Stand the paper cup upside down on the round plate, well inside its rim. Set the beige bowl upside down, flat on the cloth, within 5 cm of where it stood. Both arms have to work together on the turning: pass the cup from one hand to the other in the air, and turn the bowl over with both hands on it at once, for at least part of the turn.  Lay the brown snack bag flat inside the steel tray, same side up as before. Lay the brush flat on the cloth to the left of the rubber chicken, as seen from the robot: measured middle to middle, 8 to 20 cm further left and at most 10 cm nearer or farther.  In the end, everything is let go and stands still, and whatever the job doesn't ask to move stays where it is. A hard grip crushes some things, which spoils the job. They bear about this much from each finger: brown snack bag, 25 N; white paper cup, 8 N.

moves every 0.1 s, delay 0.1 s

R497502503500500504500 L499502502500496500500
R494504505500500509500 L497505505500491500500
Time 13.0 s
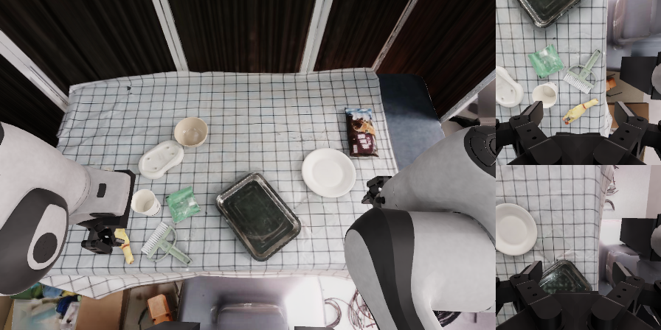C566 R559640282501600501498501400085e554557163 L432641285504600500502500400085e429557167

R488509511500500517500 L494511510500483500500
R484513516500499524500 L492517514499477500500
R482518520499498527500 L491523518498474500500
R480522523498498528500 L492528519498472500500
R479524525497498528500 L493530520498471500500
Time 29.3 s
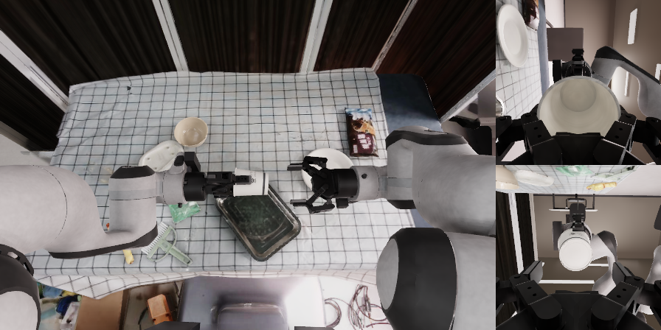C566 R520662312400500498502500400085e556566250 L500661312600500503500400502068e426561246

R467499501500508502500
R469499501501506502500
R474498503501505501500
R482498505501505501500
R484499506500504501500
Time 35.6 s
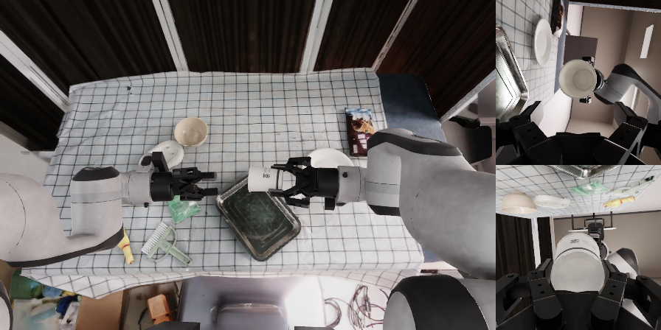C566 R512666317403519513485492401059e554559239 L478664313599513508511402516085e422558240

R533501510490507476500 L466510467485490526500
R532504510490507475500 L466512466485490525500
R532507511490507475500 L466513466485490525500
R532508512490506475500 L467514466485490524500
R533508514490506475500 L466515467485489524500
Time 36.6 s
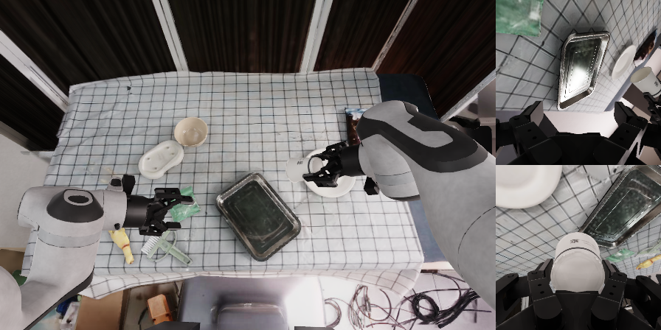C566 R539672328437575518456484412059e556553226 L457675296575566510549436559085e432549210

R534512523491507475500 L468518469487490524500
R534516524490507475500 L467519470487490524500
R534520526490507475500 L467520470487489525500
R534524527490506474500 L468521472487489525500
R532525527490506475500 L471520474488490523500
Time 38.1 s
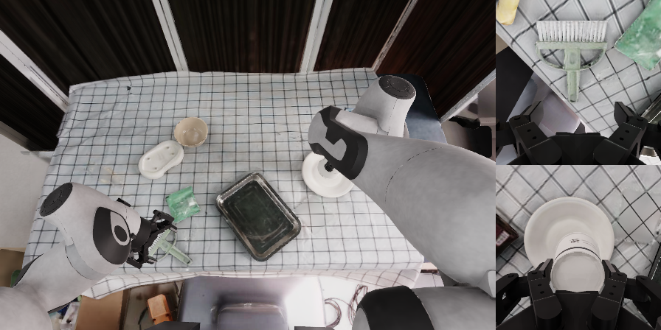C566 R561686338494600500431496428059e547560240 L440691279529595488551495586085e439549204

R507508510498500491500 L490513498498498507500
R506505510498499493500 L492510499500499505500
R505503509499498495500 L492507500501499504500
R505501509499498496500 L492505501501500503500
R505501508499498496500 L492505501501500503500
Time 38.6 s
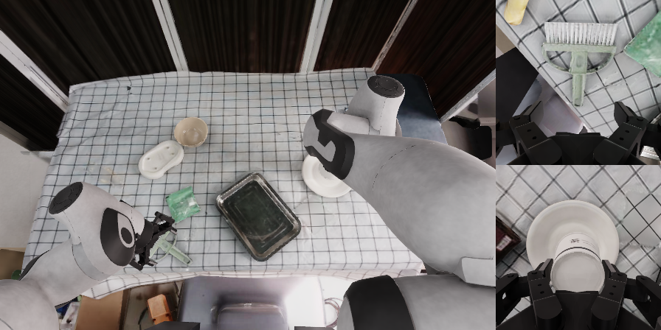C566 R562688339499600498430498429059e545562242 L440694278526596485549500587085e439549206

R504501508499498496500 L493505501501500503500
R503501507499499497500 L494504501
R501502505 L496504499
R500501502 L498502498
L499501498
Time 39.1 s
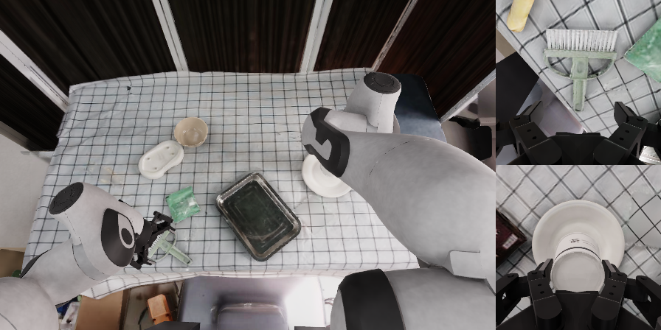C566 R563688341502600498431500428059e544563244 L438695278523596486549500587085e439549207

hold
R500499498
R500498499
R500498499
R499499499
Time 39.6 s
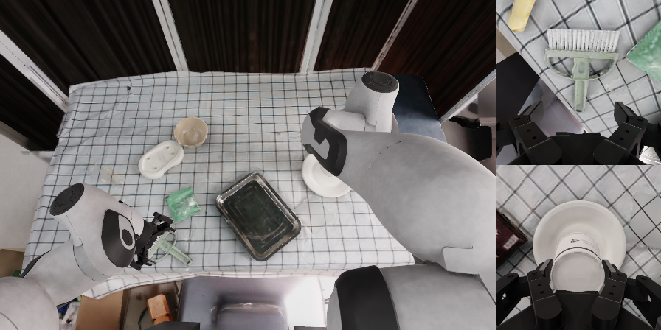C566 R563688341502600497431500428059e543563245 L438695278523596486549501587085e438549207

R499499499
R499499499
R499499499
R499499499
R499499499
R499499499
R499499499
R499499499
R499499499
R499499499
R498504498500500499500 L503506499500500500465
R498509497 L507513497500500500465
R497517497499500498500 L512525495500500500467
R496526497499500496500 L518537493500500500483
R497529499500500496500 L519541494
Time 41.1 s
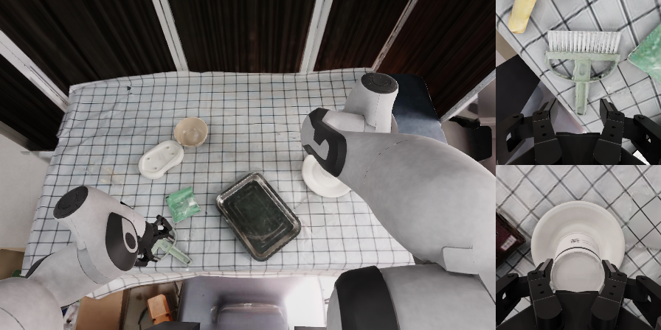C566 R563689340502600496431499428059e543564245 L438697277520597487550501587050e438549209

R500531502500499496500 L519541496499499497500
R502528504501499497500 L515534498498498496500
R503525505 L512527500498497495500
R503520506 L510520502499497495500
R502516506 L509514505499498496500
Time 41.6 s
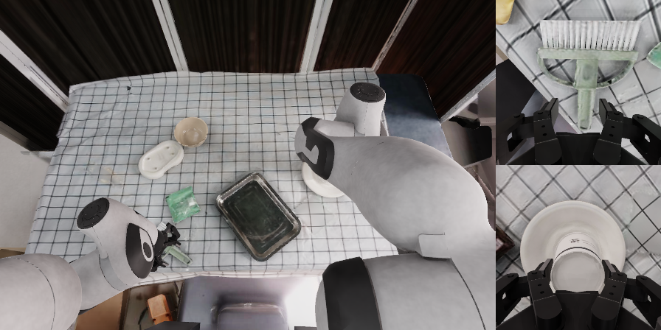C566 R562696339505600495431499427059e541566247 L440708274519597486550502586050e434551220

R502513506 L509509507500499496500
R502511506 L508506507500499496500
R502510506502501500526 L508505507500499496460
R502510506502501500526 L508505506500499496460
R501510505502501500526 L508506505500499496460
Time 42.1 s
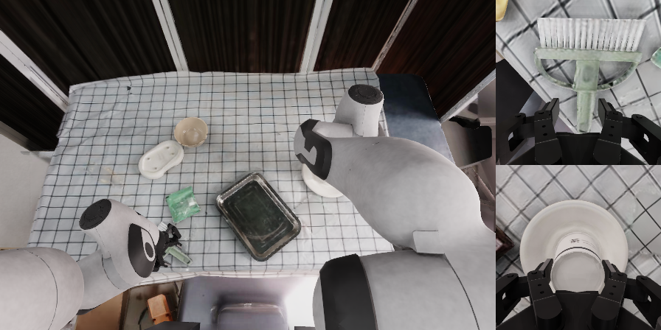C566 R562697339505600495431500427065e541566248 L441710275520597486549502587040e432551223

R501508503501500500514 L507506504500500496468
R500505502 L506504503500500497475e496502509
L506504503500500497475
R500498502 L505504502500500497475
R500497502 L505504502
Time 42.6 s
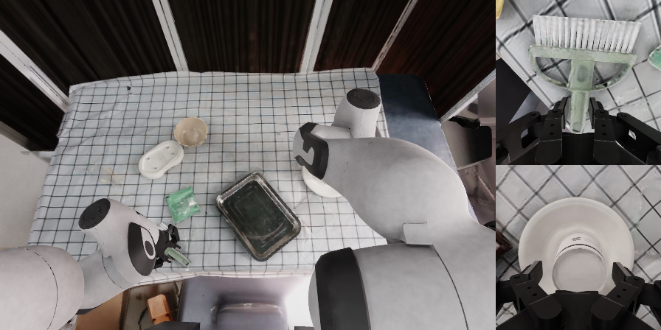C566 R562700340506600496430501428085e540568250 L441710275521597487549501587025e432551224

R500497502 L505504502
R500497501 L505504501
R500498500 L505504501
R500498499 L505504501
R500492499 L505498501
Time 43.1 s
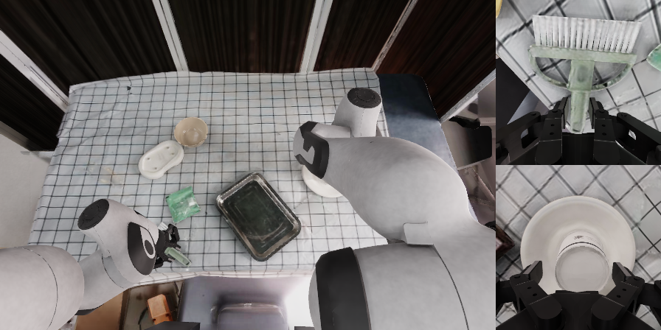C566 R562700341505600497431501428085e540568250 L441710275522597487549501587025e432551223

R499485499 L505491501
R500472498 L502478501499503498490
R500460496 L499464501499505499490
R505450497498504501500 L481453502500512500490
R509444499498508502500 L462445502501518501490
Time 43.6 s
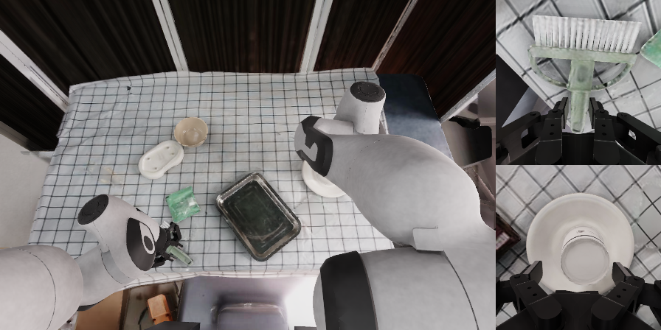C566 R562695342504600498431501428085e542566248 L443707276524596485551500586025e433551221

R517452505497513503500 L447451500501520502490
R523463510497515504500 L440460498501520503490
R528475513496516504500 L442470496500519503490
R530486517496517505500 L445479496499518502490
R531493521496518505500 L447483496498518502490
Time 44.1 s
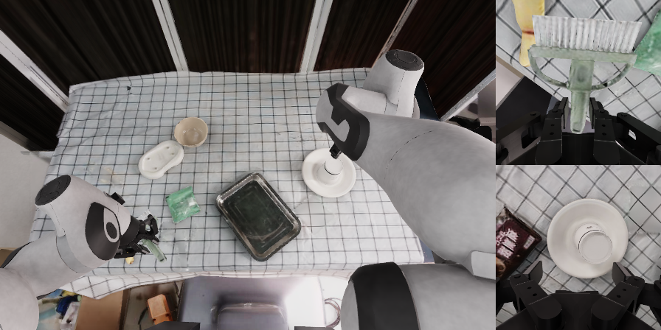C566 R568678346496600497422495438085e547563245 L427693279520596483570498572025e436549209

R532498526496518504500 L447485497498518502490
R522503520496513502500 L461488496498513502490
R522505522496513502500 L461491497497513501490
R522506523495514503500 L458494497497515501490
R525504526495516504500 L451495498496517501490
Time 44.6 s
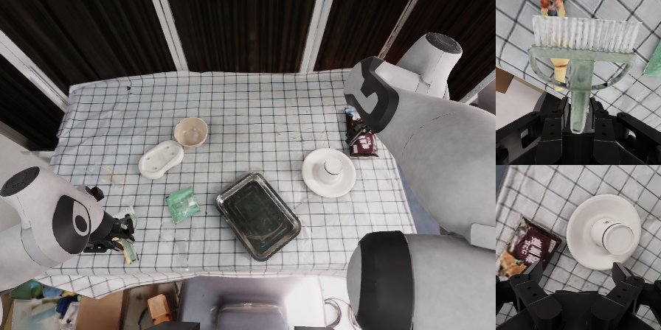C566 R578676354489599497413488452085e550568252 L412689280515597481582498557025e434549209

R521503521496512503500 L460496498496512501490
R523505523496513503500 L458498499496512500490
R524506524496514504500 L456499499496514500490
R526507527496516505500 L450499499496517501490
R521506522496512503500 L460498497496512501490
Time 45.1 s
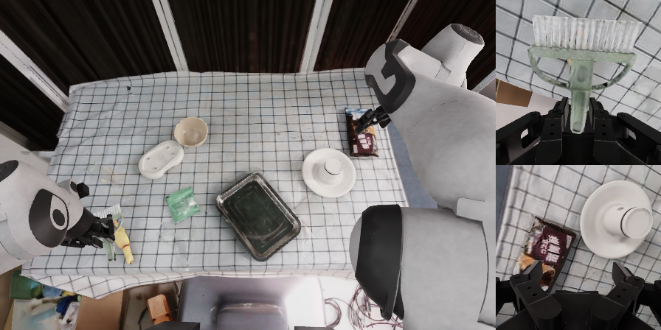C566 R587677361482598497408482466085e555575259 L398689281511597479591499542025e429550214

R523508523496513503500 L458500497496513501490
R523509525496514504500 L456501497496514501490
R525510528496516505500 L450502498496517501490
R527513528496516505500 L448506499496517501490
R526515525496515505500 L452509499497515501490
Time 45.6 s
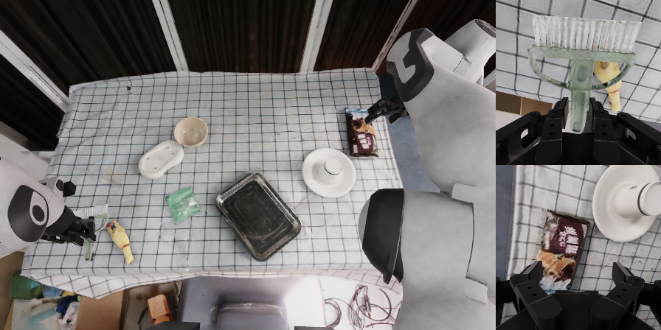C566 R596679369474597499405475481085e562584267 L383690282507597477597499525025e422551219

R521516522496513504500 L459511499497513501490
R515514519496511503500 L465510499497512502490
R511511516496510502500 L470508499498510502490
R505506512496507501500 L478503499498507502490
R503505509497506501500 L481503498499506502490
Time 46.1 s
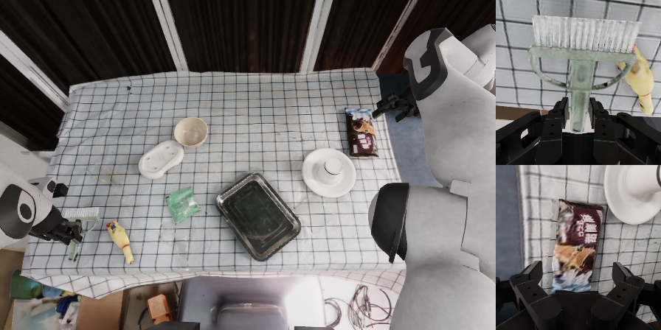C566 R604684376469595502405469494085e570595272 L372694282505597475599498511025e415553224

R502504507497506501500 L482503497499506503490
R502505506497506501500 L482503496499506503490
R502505505497506501500 L483504496498506503490
R503506505497506501500 L483505496498506503490
R503506505497506501500 L483505497498506503490
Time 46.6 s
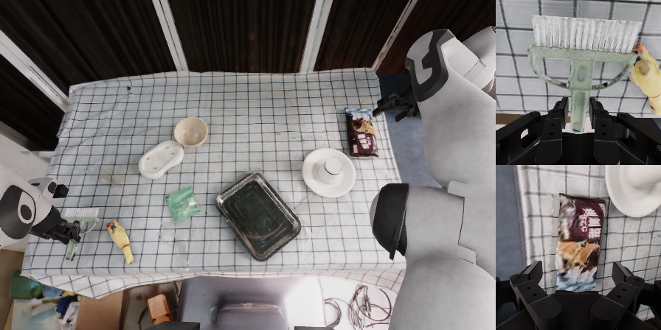C566 R605686378467594503406467499085e572599273 L370697283503597475600498506025e412554226

R502505504497505501500 L484504497499505502490
R501503503497504500500 L485501496499503502490
R500501502497503500500 L486499496499502503490
R499500502497503500500 L487497496499502503490
R498499502497503500500 L488496496499502503490
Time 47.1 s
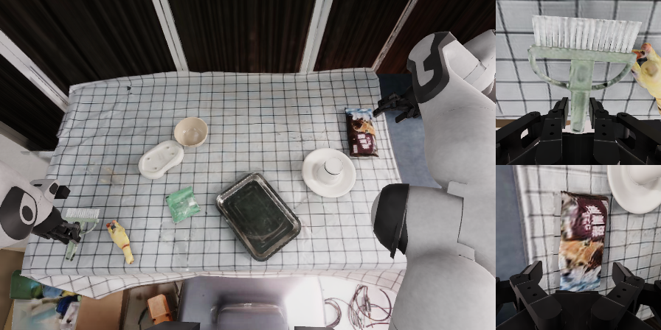C566 R606688379466594503406466501085e574602274 L368699283503597474600498503025e410555228

R499499502497503499500 L489496496499502503490
L489496496498502503490
L491496496
R502501499 L494497497
R503501498 L498497497
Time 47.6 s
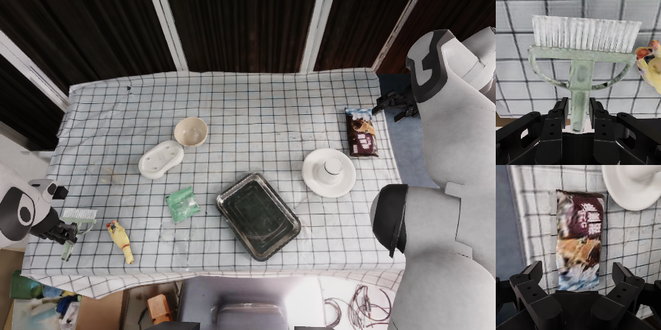C566 R605688380466594502406466504085e574603274 L366699282500597474600500500025e410555228

R503500497 L500498498
R502500498 L501498498
R502499498 L502498498
R501499498 L502498499
R501499498 L501498500
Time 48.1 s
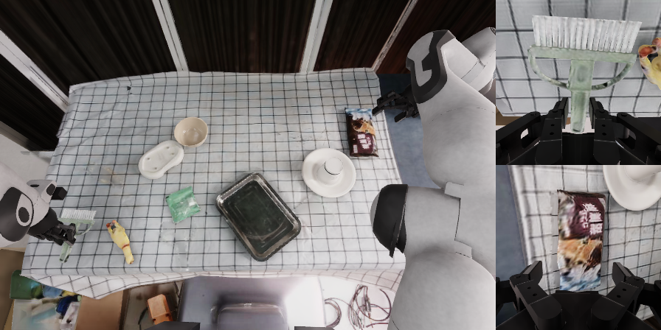C566 R606688379466594502406466505085e574603274 L365698282500596473600500500025e410555228

hold
hold
hold
hold
L502499500
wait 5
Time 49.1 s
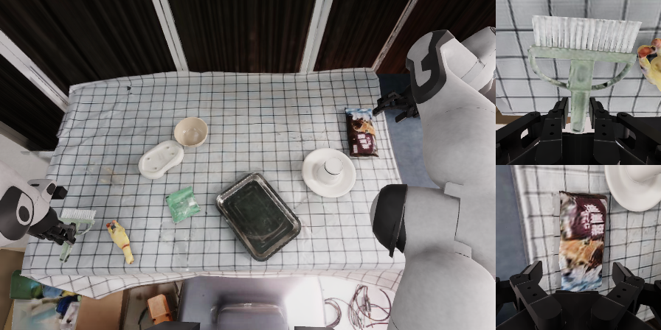C566 R606688379467594501406467504085e574603274 L365698282500596473600501501025e410555228

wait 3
R497507497 L500503499
R494515495 L501507499
R489528491 L501514499
R486538489501501500500 L501521499
R488534491 L502522499
R487533491503501501500 L502526501
R487531493504500502500 L501529502
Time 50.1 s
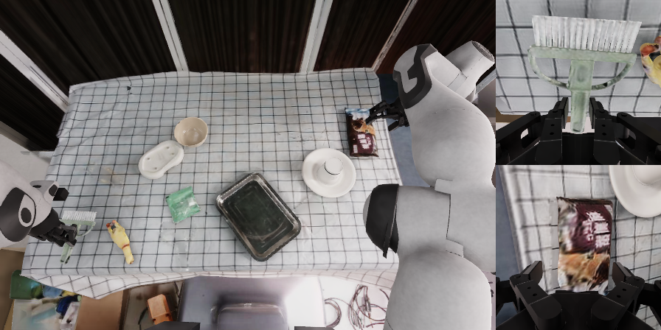C566 R603698376468595499405468507085e571603275 L365700281499596472600501501025e410556228

R488526496504500502500 L500529503
R489523500504500503500 L500528502
R486517503505500502500 L499525502
R484512506505500501500 L498521503
R481509507505500499500 L498518503
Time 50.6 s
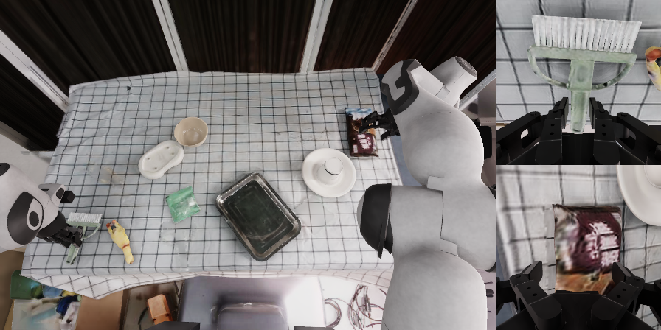C566 R600707373469595498405469507085e568603275 L366705281499596471600501501025e407558231

R478507506504500497500 L498516503
R482506505503500493500 L497514504
R486506502502501489500 L497513504
R492507500501501485500 L497512504
R496506498501501483500 L498512504
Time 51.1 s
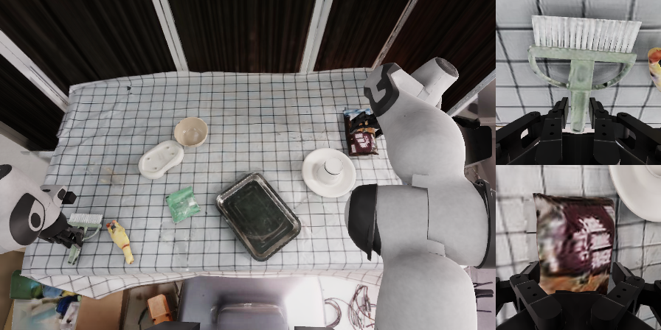C566 R594709375476597500403476506085e562602276 L366706281499596471600501501025e406558232

R497504498501500485500 L498512504
R498504497501500487500 L498511503
R500503497501501492500 L499509502
R502503497501501496500 L499505502
R503503497 L498501502
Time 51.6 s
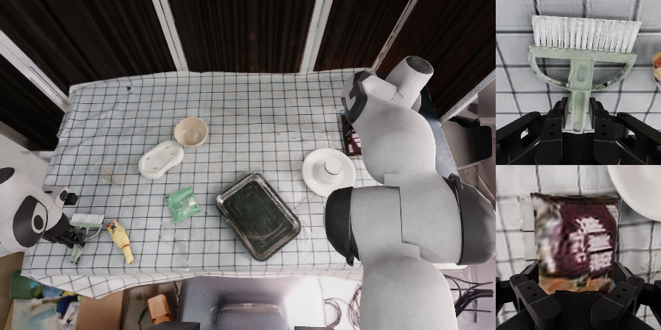C566 R592710375492600500400492505085e554600275 L366710281500596473600501501025e404559233

R504503498 L498499502
R504503498501500499484 L498499502500500500525
R503502499501500499484 L499499501500500500525
R501502499500500500485 L499499501500500500525
R500504499500500500493 L500499500500500500516
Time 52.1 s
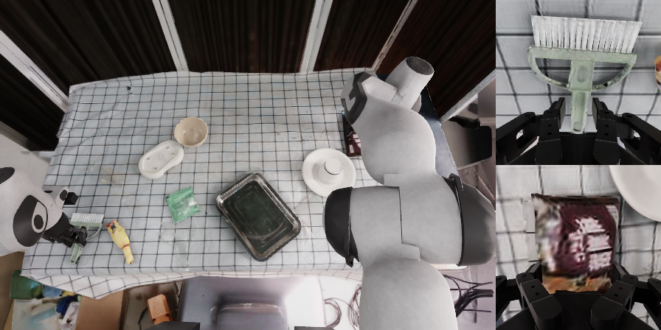C566 R594710375493600500400493506076e553599275 L366710282500596473600501501040e404560234

R499504500500500500493
R499503500500500500493
R498503500
R498503500
R499502500
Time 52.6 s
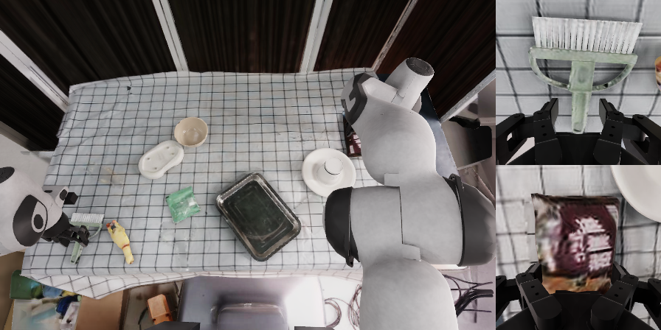C566 R594710375494600501400494506076e553599275 L365710282500596473600501501050e404559234

R498502500
R498502500
R498502500
R499496500 L501491499
R499491500 L501483499
R497477499500499501490 L507468505501500500535
R496463498 L514454511502500501535
R489454493500497503490 L525452520503500501533
R483448488500495504490 L534456525503500502521
R478448483499493505490 L540463527503499501508
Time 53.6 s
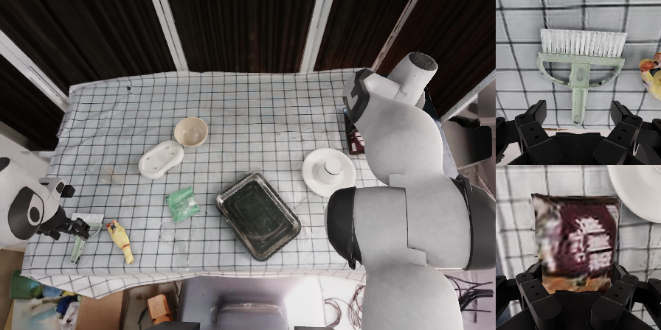C566 R593704375495600501400494504076e553595273 L367701286497597474600503500081e408557231

R481460484499494504490 L534476518
R477466479499494504490 L533482518502498500500
R475471475499493504490 L533484520502498500500
R471471470499492505490 L536483525503497500500
R477475476499493504490 L530485520502498499500
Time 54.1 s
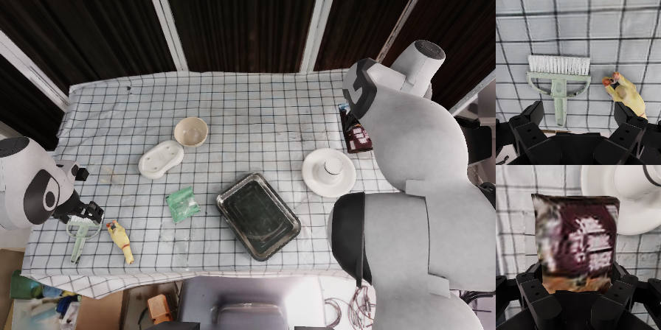C566 R586693369491600500400491498076e551584267 L378694296492597478600507499085e415554229

R475475474500493504490 L532484521502498499500
R474476473500492504490 L533483522502498500500
R470476470500492504490 L537483526503497500500
R477479477501494503490 L531485520502498499500
R475480476502494503490 L532486521502498499500
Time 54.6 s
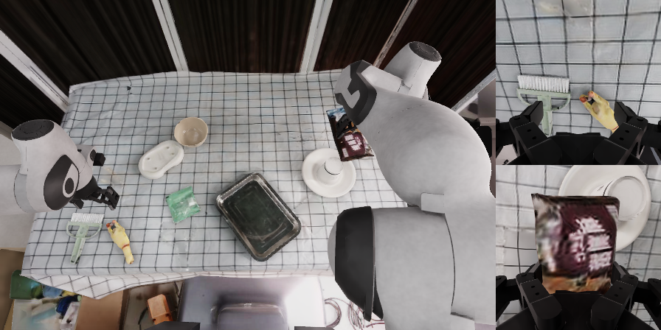C566 R575687360487599498401487490076e548575259 L388691306490598481599510499085e418554230

R474480474502493504490 L533487523501498499500
R471481471501492504490 L536487527502497500500
R477483477501494504490 L530490521
R475483477502493504490 L532492523
R474484476502493504490 L532494525501498499500
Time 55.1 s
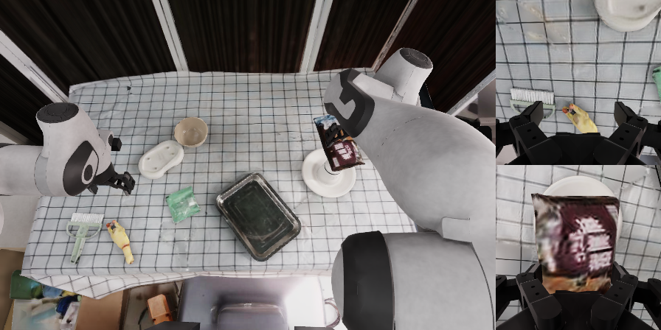C566 R565684351485599496403484483076e547568251 L399687316487598485599513500085e421554231

R470484472502492504490 L535495530501499500500
R476485478502494504490 L529498524
R474485477502494504490 L529498526500499500500
R473486476502493504490 L529498527500499501500
R470487473502492504490 L531497532500499502500
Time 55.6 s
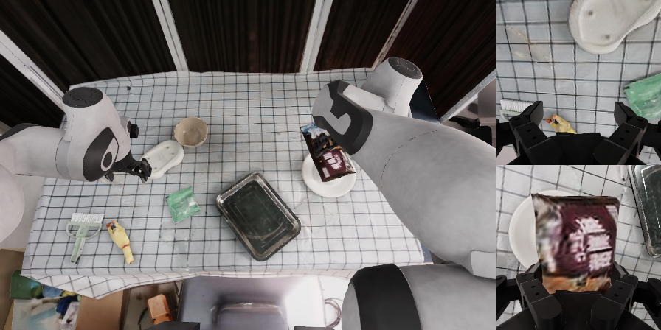C566 R555682343482598495405481476076e546562244 L410684325486598488599514501085e422556235

R476488479502494504490 L524498525
R475488477502494504490 L526498527500500502500
R474489476502494505490 L527498529501500502500
R470490473502493505490 L531498532
R477490479502494504490 L525498525
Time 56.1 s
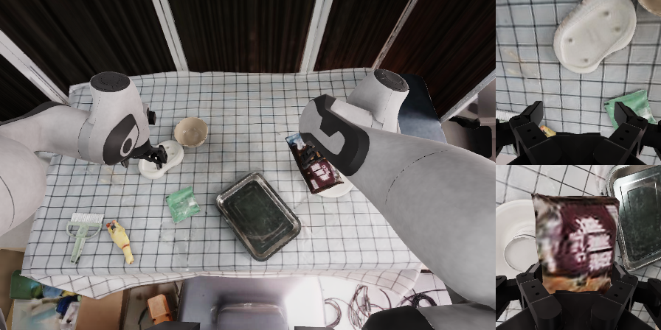C566 R544681333479598494408478469075e547558236 L420683335483598490599517502085e423558240

R475491478502494504490 L527499527500500502500
R474491477502494504490 L527499529501500502500
R470492475502493505490 L531498533501500503500
R477492481502495504490 L526499526e508513520
R476494480502494504490 L527499528500500502500e509514522
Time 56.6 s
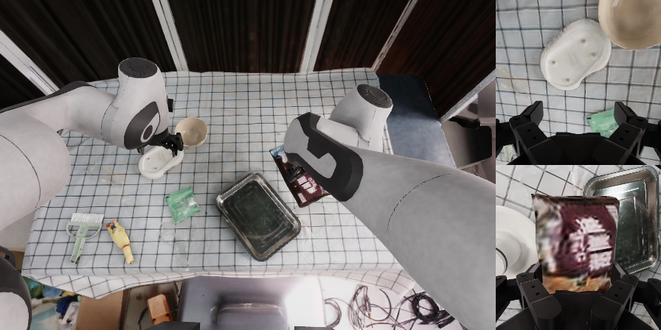C566 R533681324477597492411475462075e548555230 L431682345481598493598519502085e424562247

R474495478502494505490 L528500530501500502500
R470497475501493505490 L530499533501499503500
R476496481501495505490 L523500527
R474498481501495506490 L524501529500500502500
R473500481502495506490 L525501531501500502500
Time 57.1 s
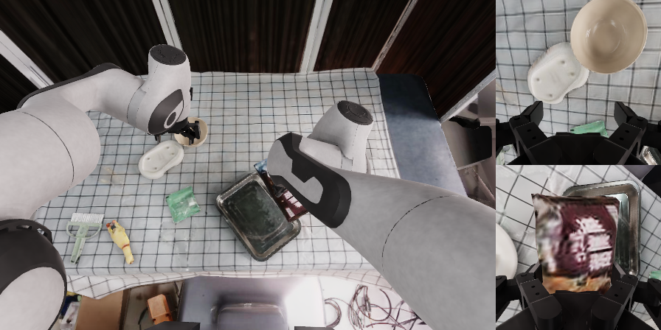C566 R524683315476596489415474454075e548553226 L442682354478597495598522502085e428567254

R468502478502495507490 L529501535501500503500
R474500484502497506490 L523501528
R475504485501496507490 L525503528501499502500
R477506487501496507490 L524505528501499502500
R479508489501496507490 L522504527
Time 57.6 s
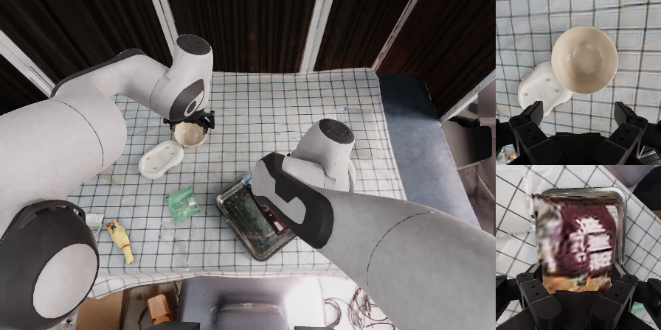C566 R515687306474596488419472448075e547553224 L451682364476597498597524502085e432573261

R481509491501497506490 L520504525501500502500
R483508495501498505490 L517503522
R486509499501499505490 L513504518
R489509503501499504490 L510504515500500502500
R492510505501499504490 L508503512
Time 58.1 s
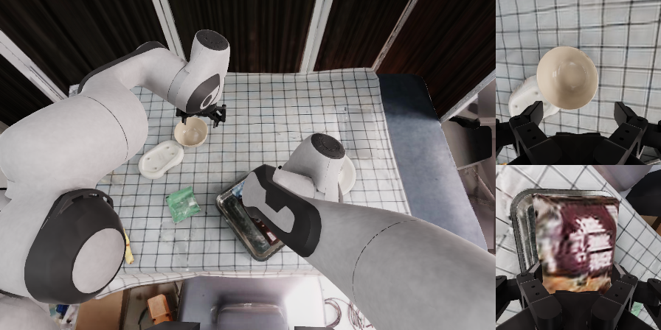C566 R509690300471595487423469444075e546553223 L458685371474597500597526503085e435580267

R493510507501500504490 L507503511
R493510507500500503490 L507503510
R493510507500500503490 L506502509
R493510507500500503490 L506502509500499501500
R493507509501500503490 L504501507
